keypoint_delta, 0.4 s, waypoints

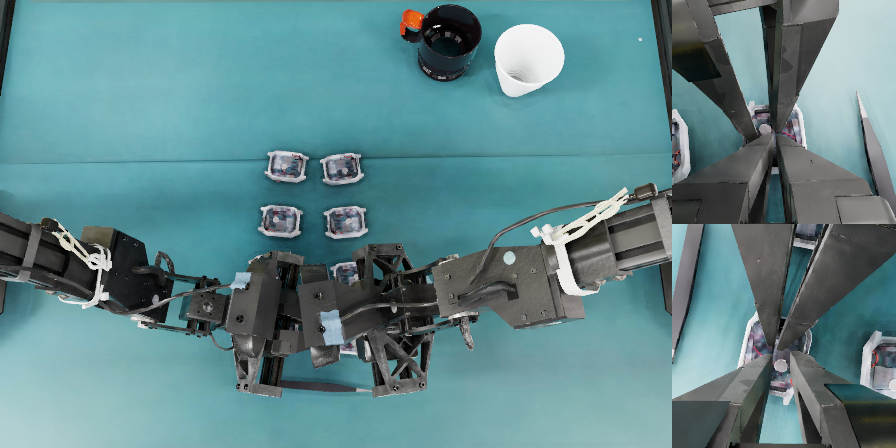R 18 763 99, -41 91 -5, -14 0 99, 6. L -5 762 96, 90 42 -13, -15 1 -99, 0. Camera 783, -1 96 28, 100 1 0

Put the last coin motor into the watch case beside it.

R498497497498498487494498511 L500499500500502500500502500
